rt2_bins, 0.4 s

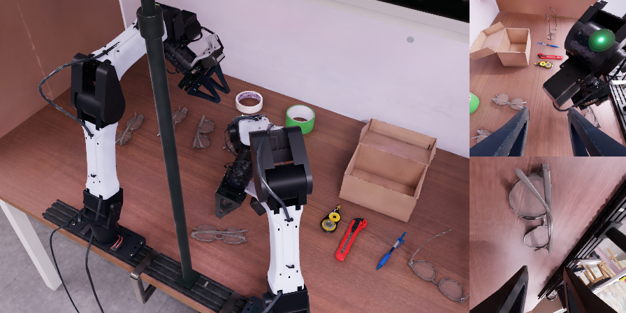R 175 16 90, -44 22 -87, -87 -33 36, 37. L 328 104 315, 1 -84 -53, -100 -4 5, 40. Camera -430 -374 1021, 60 35 -72, 50 -87 0

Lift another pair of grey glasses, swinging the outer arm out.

0 117 132 111 126 126 130 158 128 128 127 131 115 119 146
